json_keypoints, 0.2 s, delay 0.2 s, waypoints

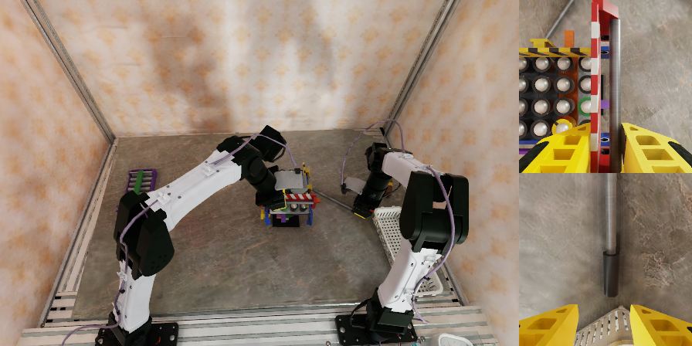R 343 -363 55, -1 -3 -100, 78 -62 1, 38. L 297 -75 191, 1 -51 -86, -100 6 -5, 20. Camera -119 16 833, 62 -4 -78, -5 -100 2
{"right": {"points": [344.4, -359.8, 174.7, 320.0, -345.0, 54.5, 365.8, -381.4, 55.0]}, "left": {"points": [295.7, -14.1, 294.7, 277.1, -73.6, 190.2, 317.1, -75.9, 192.1]}}

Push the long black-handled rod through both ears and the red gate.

{"right": {"points": [347.4, -362.6, 164.1, 322.2, -347.7, 44.1, 368.3, -384.6, 44.3]}, "left": {"points": [297.2, -14.8, 295.3, 287.8, -74.9, 191.4, 307.8, -76.0, 192.1]}}
